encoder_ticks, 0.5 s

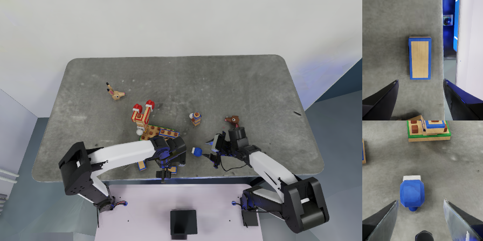R joints 17 69 26 -12 -36 -43, 224 -125 62, 24 71 -66, 95 -32 1, 53. L joints -62 95 63 -57 -2 31, 144 57 60, 0 -1 -100, -100 4 0, 53. Camera -90 -9 918, 48 0 -88, 0 -100 0
2246,2833,2342,1916,1636,1555,53,1345,3127,2760,1394,2022,2396,53

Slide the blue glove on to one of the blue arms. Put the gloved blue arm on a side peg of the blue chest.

2245,2852,2353,1876,1617,1503,53,1345,3127,2760,1394,2022,2396,53
